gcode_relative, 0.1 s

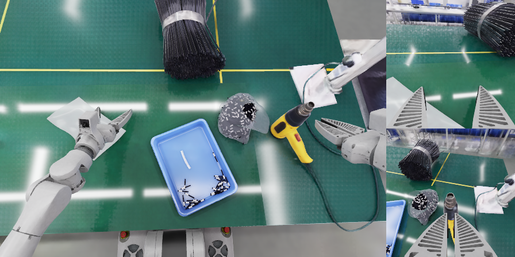R 625 -442 254, 65 17 -74, 25 -97 -1, 13. L 776 226 22, 81 -15 -56, -13 -99 9, 119. Camera 423 -32 834, 32 -6 -95, -4 -100 5

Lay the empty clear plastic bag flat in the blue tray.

T1 G91 G1 X0.0 Y0.0 Z0.0 A0.0 B0.0 C0.0 S14.2
T2 G91 G1 X-8.5 Y3.9 Z0.2 A0.0 B0.0 C0.0 S120.0
